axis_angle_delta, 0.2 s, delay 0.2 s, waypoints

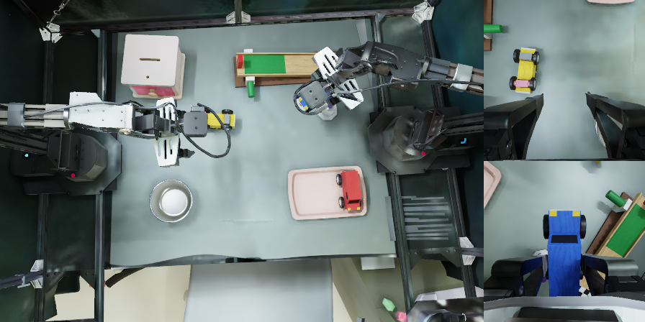R 109 -198 177, 5 23 -97, 84 52 17, 36. L -3 140 192, -1 -42 -91, -100 0 1, 51. Camera -213 25 1029, 18 -1 -98, -6 -100 0

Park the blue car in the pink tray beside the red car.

right position: -11.6 0.5 -0.9; rotation: -0.05 -0.09 0.99 26.6; gripper: 0.0
left position: 0.1 0.0 0.0; rotation: 0.69 -0.62 0.36 0.1; gripper: 5.2
